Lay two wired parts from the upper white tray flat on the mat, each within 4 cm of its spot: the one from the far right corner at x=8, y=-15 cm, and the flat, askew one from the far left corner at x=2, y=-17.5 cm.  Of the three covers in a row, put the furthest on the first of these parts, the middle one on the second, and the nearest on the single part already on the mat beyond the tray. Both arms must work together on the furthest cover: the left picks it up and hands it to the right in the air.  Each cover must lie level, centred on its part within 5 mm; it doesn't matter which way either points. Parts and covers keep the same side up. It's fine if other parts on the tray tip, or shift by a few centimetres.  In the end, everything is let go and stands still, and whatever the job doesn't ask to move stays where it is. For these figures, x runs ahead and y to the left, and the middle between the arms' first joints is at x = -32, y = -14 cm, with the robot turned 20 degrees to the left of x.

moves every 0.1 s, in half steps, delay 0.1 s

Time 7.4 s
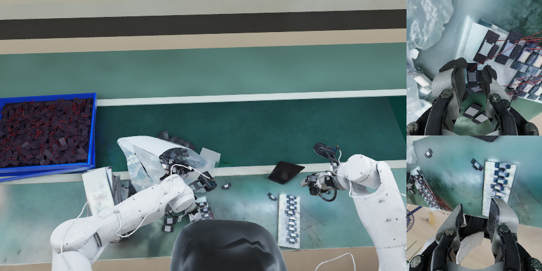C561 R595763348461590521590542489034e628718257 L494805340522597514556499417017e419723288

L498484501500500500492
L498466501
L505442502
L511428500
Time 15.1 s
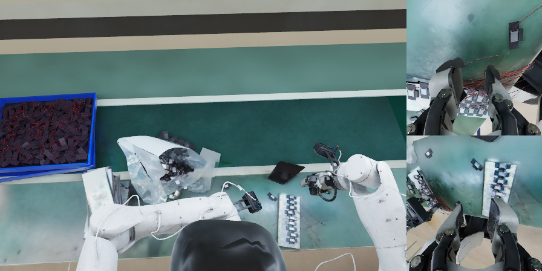C561 R595763348461590521590542489034e628718257 L529799322525596508538498408024e441717297

L436494545502512499500
L457494532501508497500
L454494531503508497500
L447494534501514497500
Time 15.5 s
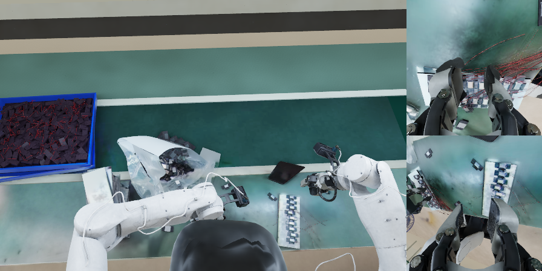C561 R595763348461590521590542489034e628718257 L519799328527596506530498405024e432715296

L437496542502514499500
L459496532502506499500
L464498528502506499500
L467498524502508499500
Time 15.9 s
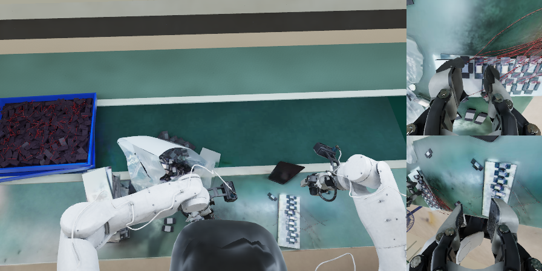C561 R595763348461590521590542489034e628718257 L510798333529596504522497402024e426712296

L462500528503506501500
L472498522e484504493
L479498517502502499500e487506494
L484498513499502498500
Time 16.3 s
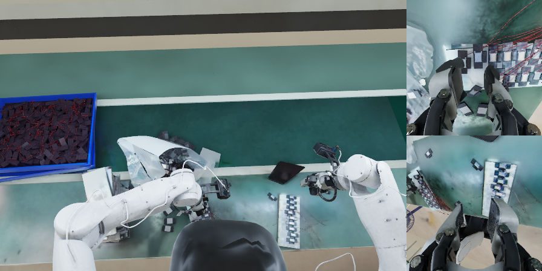C561 R595763348461590521590542489034e628718257 L504799337528596504518498402024e423712295

L486498512500504500500
L486496514
L486496514502502499500
L484498515
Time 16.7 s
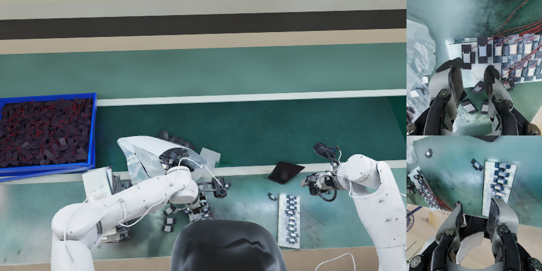C561 R595763348461590521590542489034e628718257 L501799338529596502516498401024e422712295

L486498512502502499500
L493498509
L496498506
L498496505
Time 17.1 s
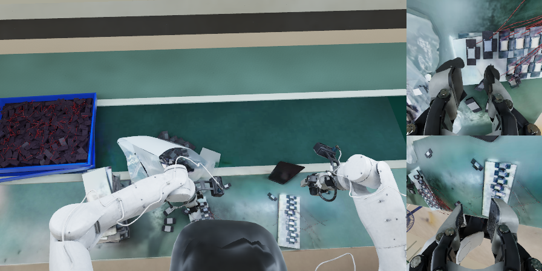C561 R595763348461590521590542489034e628718257 L500799340529596502515498401024e421712294

L500496504
L500496504
L500496504
L500496504
L499496503
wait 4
L501510502
L501518502
L499522498
L501520497
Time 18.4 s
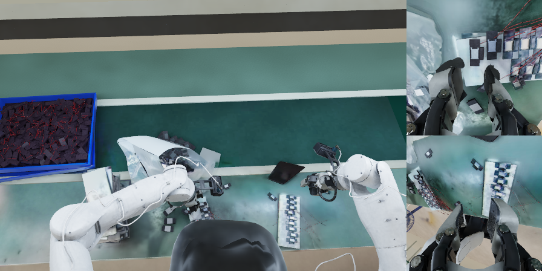C561 R595763348461590521590542489034e628718257 L499801341529596503515499401024e421712294

L501516497
L501514497
L501516497
L500518496
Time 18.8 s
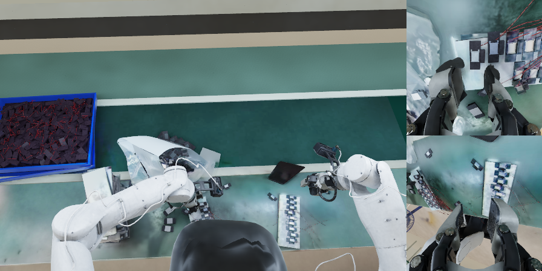C561 R595763348461590521590542489034e628718257 L499803341529596503515499401024e422713294

L502514495
L502508495
L503502497
hold
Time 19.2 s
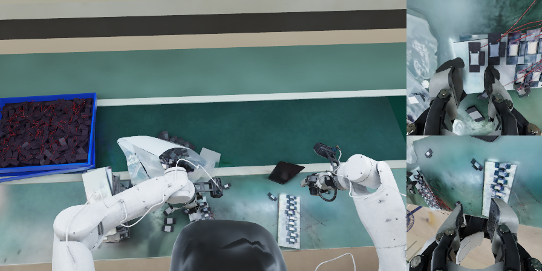C561 R595763348461590521590542489034e628718257 L500805340529596503515499401024e422714294

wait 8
L500502500500500500492
L500502500500500500492
L500500500500500500486
L498500501500500500488
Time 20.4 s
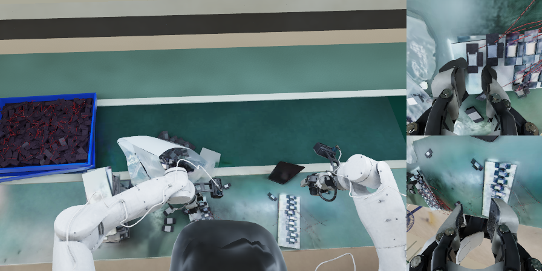C561 R595763348461590521590542489034e628718257 L500805340529596503515498401016e422714294

L498500501500500500489
L498500501500500500493
L498500501502500499493
L499482503502500499493
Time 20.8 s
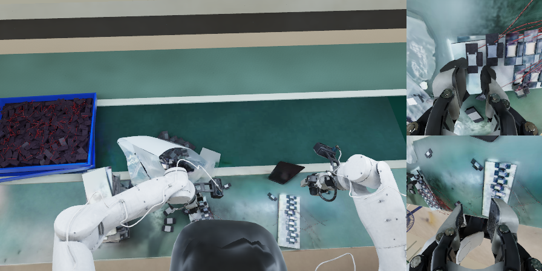C561 R595763348461590521590542489034e628718257 L500805340529596503514499401016e422713294

L498466501
L506442504
L512428504
L510450504
